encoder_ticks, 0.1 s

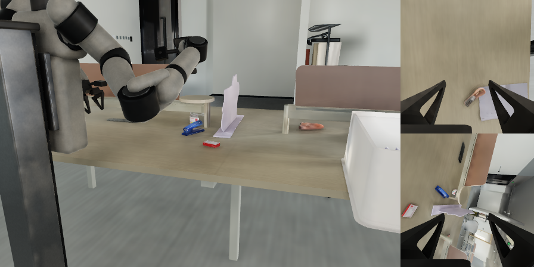R joints 44 55 78 -142 10 -34 -53, 361 -255 347, 74 54 -41, 30 29 91, 89. L joints -45 78 -62 -121 16 21 -49, 366 197 134, 4 -40 -91, -100 -7 -1, 89. Camera -676 -784 389, 88 39 -26, 40 -92 0
2553,2674,2937,432,2159,1661,1445,89,1532,2932,1348,670,2232,2290,1492,89

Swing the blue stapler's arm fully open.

2548,2635,2875,422,2143,1716,1500,89,1554,2922,1368,703,2252,2240,1491,89
